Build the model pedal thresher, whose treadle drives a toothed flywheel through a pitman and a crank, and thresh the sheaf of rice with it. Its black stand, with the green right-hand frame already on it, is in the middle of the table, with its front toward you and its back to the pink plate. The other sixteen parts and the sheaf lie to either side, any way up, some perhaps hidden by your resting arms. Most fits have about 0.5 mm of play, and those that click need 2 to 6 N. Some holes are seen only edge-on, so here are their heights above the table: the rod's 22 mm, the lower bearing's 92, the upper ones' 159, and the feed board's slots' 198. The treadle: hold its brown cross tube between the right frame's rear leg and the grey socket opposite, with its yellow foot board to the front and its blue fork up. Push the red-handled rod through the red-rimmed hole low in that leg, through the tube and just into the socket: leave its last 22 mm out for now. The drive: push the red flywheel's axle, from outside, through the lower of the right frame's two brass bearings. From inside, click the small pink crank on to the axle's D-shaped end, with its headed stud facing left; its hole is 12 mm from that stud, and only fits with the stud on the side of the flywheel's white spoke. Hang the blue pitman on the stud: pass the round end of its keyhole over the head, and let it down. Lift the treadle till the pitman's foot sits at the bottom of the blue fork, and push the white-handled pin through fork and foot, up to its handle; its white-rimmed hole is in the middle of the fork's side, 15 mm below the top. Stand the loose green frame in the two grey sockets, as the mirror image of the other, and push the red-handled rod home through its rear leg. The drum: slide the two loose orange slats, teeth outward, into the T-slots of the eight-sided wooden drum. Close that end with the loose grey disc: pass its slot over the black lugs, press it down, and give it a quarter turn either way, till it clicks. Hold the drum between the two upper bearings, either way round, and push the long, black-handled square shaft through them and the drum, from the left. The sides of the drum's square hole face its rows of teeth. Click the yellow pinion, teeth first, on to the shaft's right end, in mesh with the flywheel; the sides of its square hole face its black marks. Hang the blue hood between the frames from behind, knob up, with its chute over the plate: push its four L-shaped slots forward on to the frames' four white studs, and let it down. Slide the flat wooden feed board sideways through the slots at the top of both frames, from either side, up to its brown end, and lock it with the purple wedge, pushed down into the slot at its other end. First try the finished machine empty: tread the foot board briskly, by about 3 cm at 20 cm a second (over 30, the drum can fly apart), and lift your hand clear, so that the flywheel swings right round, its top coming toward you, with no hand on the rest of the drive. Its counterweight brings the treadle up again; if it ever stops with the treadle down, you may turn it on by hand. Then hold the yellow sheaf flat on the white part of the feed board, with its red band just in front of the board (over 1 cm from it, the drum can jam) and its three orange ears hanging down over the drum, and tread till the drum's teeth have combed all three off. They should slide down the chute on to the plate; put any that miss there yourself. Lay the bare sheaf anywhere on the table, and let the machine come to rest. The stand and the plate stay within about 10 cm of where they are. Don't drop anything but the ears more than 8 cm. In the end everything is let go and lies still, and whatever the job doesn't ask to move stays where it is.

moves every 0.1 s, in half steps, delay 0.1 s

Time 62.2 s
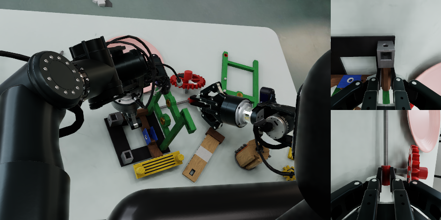C558 R579706375449568552473429565014e647623307 L534707357521597513538504408019e488607311

R487502492
R487502494
R489500494
R489500494
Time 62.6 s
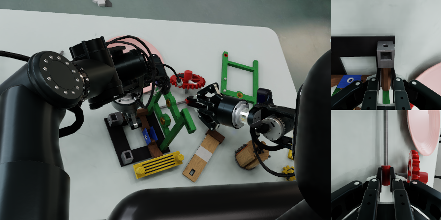C558 R576706374448568552473429565014e647624307 L534707357521597513538504408019e488607311

R495500495
R496500497
hold
hold
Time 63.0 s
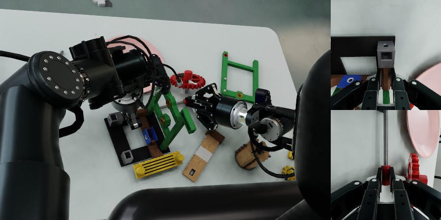C558 R575706374448568552473429565014e646624307 L534707357521597513538504408019e488607311

hold
R489502494
R475502489
R466500485
R466500485
R479500491
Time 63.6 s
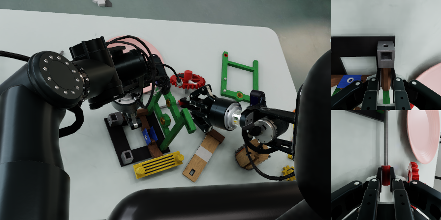C558 R570706372449568553473429565014e645625308 L534707357521597513538504408019e488607311

R481500491
R481500491
R477500489
R479500489
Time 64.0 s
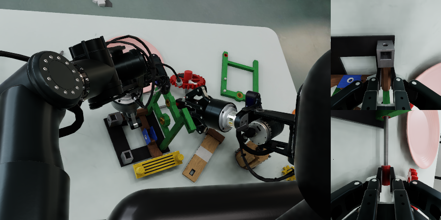C558 R568706371450568554473429565014e644626308 L534707357521597513538504408019e488607311

R478500487
R474500484
R470500482
R466500479497496504490 L504500499
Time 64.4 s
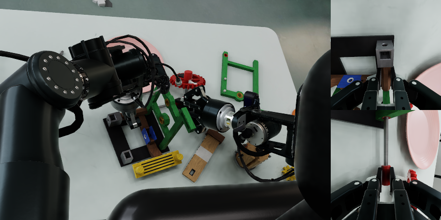C558 R567706371451568555473429565014e643626309 L533707357520597513538504408019e488607311

R467500477497494504490 L506500499
R469500478496494503490 L506500497
R471500478495494505490 L508500497
R473500478495494505490 L508500497
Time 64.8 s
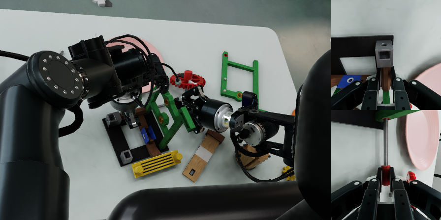C558 R566706371452568555473429565014e642627309 L533707357520597513539504408019e488607311

R475500478495494505490 L508500497
R475500478497494504490 L508500497
R477500479497494504490 L508500497
R482502483497496504490 L508500497
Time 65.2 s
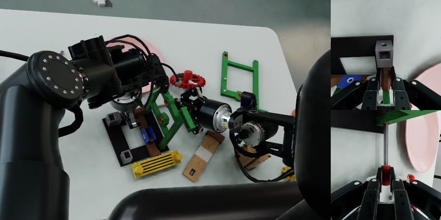C558 R564706370450568554473428565015e642627309 L533707357520597513538504408019e488607311

R493502491 L508500497
R495502493 L506500497
R495502493 L506500497
R495502493 L506500497
R495502493 L506500497
R495502493 L506500497
R495502493 L506500497
R495502493 L506500497
R495502493 L506500497
R495502493 L506500497
R498502500498496502490 L506500497
R501502506498492502490 L506500497
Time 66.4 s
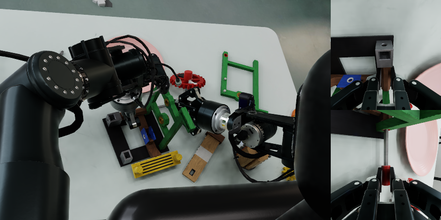C558 R563706370449567553473429565015e642627309 L533707357520597513538504408019e488607311

R501500504 L506500497
R502500500 L506500497
R500500500 L506500497
R500500502 L506500497
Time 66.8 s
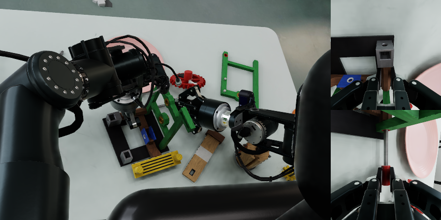C558 R563706370447568551472429565015e642627309 L533707357520597513538504408019e488607311

R500502502 L506500499
R498504502 L504500499
R498504500 L504500497
R499504496 L504500497
R499502494 L504500497
R499502492 L504500497
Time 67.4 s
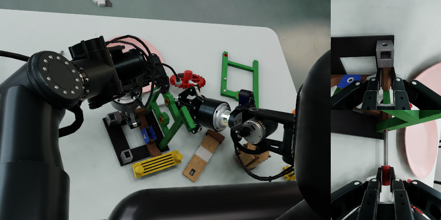C558 R563706370447567552472429564014e642627309 L533707357520597513538505408019e488607311

R497500494 L504500497
R500498500
R501500504
R501500504
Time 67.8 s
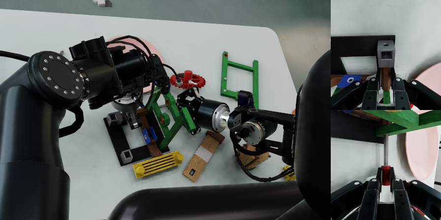C558 R562706369446568551472429565015e641627309 L534707357521597513538504408019e488607311

R499502504
R499504504
R500504502
R500504498
R500502498
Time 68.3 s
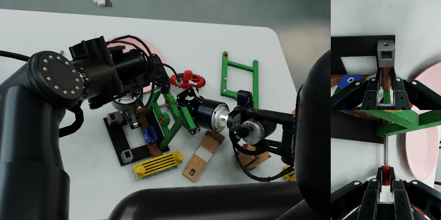C558 R562706370447567551472429564014e641627309 L534707357521597513538504408019e488607311

R501500496
R500500498
R500502500
R501502504
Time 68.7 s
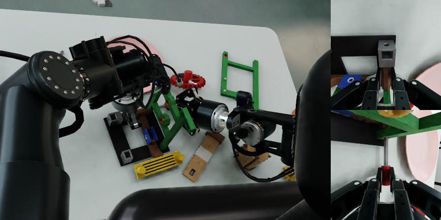C558 R561706369446567551472429564014e641627309 L534707357521597513538504408019e488607311

R503500504
R504500503
R504500503
R504500503
R504502503
R504502503
R504500503
R504500503
R504502503
R502502502
R502500502
hold
R496500499
R490502497
R487502494
R485500492
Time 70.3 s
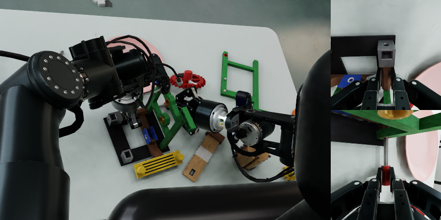C558 R561706369448568552472429564014e641627310 L534707357521597513538504408019e488607311

R482500487
R478500487
R474500484
R470500480
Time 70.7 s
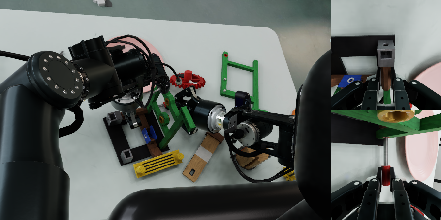C558 R561706370449568553472429564014e640628310 L534707357521597513538504408019e488607311

R470500480497496504490 L504502497
R472500480496494503490 L504502497
R475500478495494505490 L506500497
R475500478495494505490 L506500497
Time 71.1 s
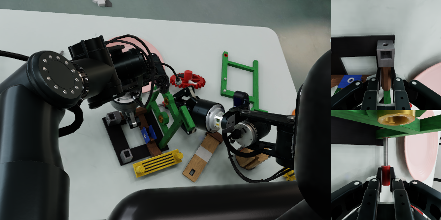C558 R560706370450568554472429564014e639628310 L533707357520597513539504408019e488607311

R475500478495494505490 L506500497
R475500478495494505490 L506502497
R475500478495494505490 L506500497
R475500478497494504490 L506500497
R477500479497494504490 L506500497
R477500479496494503490 L506500497
R484502486496496503490 L506500497
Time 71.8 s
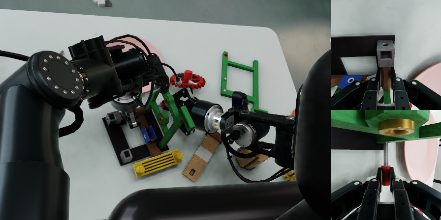C558 R558706368448568553472429564015e639628310 L533707357520597513538504408019e488607311

R491502491 L504500497
R491502491 L504500497
R491502489 L504500499
R491502489 L504500499
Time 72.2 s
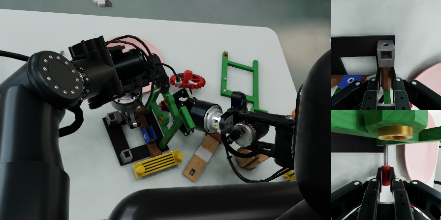C558 R558706368448568552472429564015e639628310 L533707357520597513538505408019e488607311

R491502489 L504500497
R491502489 L504500497
R491502489 L504500499
R491502489 L504500499
R491502489 L504500497
R491502489 L504500497
R497502496498496502490 L504500499
R502502502498494502490 L504500499
R502500500 L504500497
R502498498 L504500497
R500500500 L504500497
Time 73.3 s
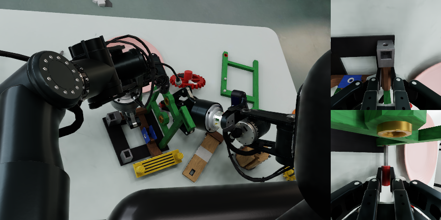C558 R558706368446568550471429564015e639628310 L534707357520597513538505408019e488607311

L504500497
R498502502 L502500498
R496504501
R496504497 L503500496
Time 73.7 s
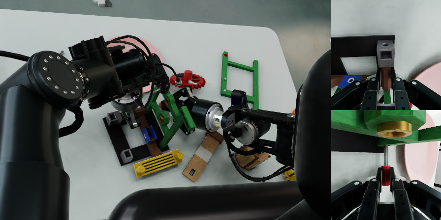C558 R558706369446568550471429564015e639628310 L534707358520597513538505408019e488607311

R499504496 L504500497
R499502494 L504500497
R499502492 L504500497
R497500492 L504500497
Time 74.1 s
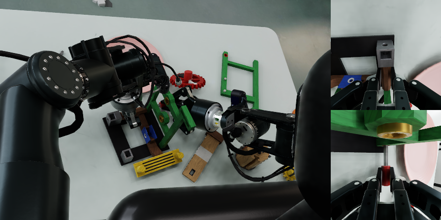C558 R558706369447568551471429564015e639628311 L534707358520597513538505408019e488607311

R497498494 L504500497
R495500495 L503500496
R492500499
R492502499
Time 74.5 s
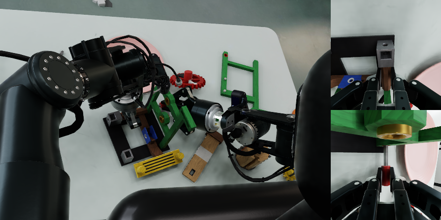C558 R558706369447568551471429564015e639628310 L534707357521597513538505408019e488607311

R492504497
R493504493 L504500497
R493504491 L504500497
R493502489 L504500497
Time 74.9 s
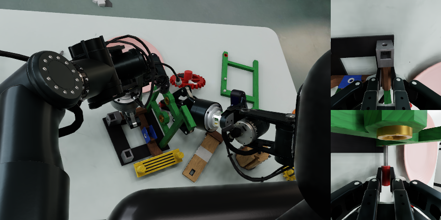C558 R558706369447568551471429564015e639628311 L533707358520597513538505408019e488607311

R493502489 L504500497
R493502491 L504500497
R491502491 L504500497
R491502491 L504500497
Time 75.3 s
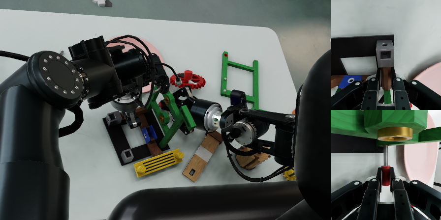C558 R558706369447568551471429564015e638628311 L533707358520597513538505408019e488607311

R491502491 L504500497
R491502491 L504500497
R491502491 L504500497
R491502491 L504500497
R491502491 L504500497
R491502491 L504500497
R491502491 L504500497
R491502491 L504500497
R491502491 L504500497
R491502491 L504500497
R491502491 L504500497
R491502491 L504500497
R491502491 L502500498
R491502491 L500500500
R491502491 L502500500500500500518
R493502491 L502500500500500500518
R493502491 L498500502500500500514
R495502493 L489498509
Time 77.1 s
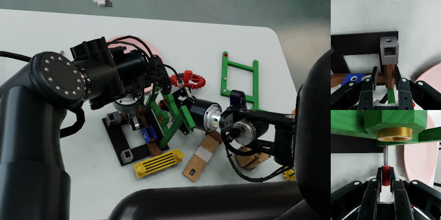C558 R557706369447568551471429564015e638628311 L535707356522597512537503407036e488607311

R495502493 L487498510
R495502493 L489500509
R499502496 L493500507
R499502496 L492478501
